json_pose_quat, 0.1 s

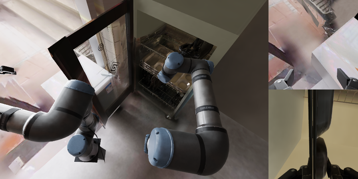R 546 -403 800, 70 -68 20, 71 69 -15, 32. L 326 697 741, 46 9 -88, 24 -97 2, 88. Camera -113 -39 1314, 53 2 -85, 3 -100 0
{"right": {"position": [0.546, -0.403, 0.800], "rotation": [0.693, 0.194, 0.603, -0.345], "gripper": 0.032}, "left": {"position": [0.326, 0.697, 0.741], "rotation": [0.018, -0.963, -0.121, -0.240], "gripper": 0.088}}

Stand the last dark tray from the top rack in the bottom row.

{"right": {"position": [0.576, -0.369, 0.811], "rotation": [0.684, 0.094, 0.602, -0.401], "gripper": 0.000}}
